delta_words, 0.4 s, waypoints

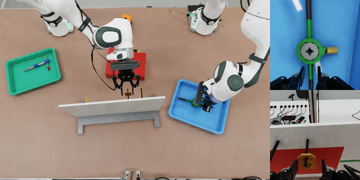R -50 830 275, 5 57 -82, -100 1 -6, 52. L 407 1021 265, -1 100 0, 30 0 95, 30. Camera 1043, -1 94 33, 100 1 0

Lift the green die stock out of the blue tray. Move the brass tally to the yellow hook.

R right 3 down 1 near 2 ccw 1 tipleft 1 close 1 L right 3 down 2 near 2 ccw 1 close 1
